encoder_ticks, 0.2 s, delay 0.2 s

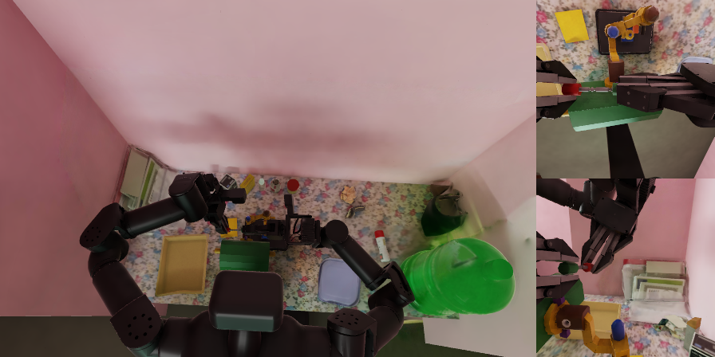R joints -28 -43 46 -106 -138 46 -15, 337 40 312, 0 97 -23, 4 -23 -97, 17. L joints -71 46 -75 -117 18 68 -90, 340 127 302, -44 -28 -85, -89 9 44, 16. Camera 65 -43 1399, 40 2 -92, 6 -100 1
1735,1561,2572,837,475,2573,1875,17,1237,2576,1193,719,2255,2819,1028,16

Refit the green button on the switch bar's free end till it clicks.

1737,1544,2565,834,468,2582,1883,0,1219,2591,1171,723,2288,2801,1051,0
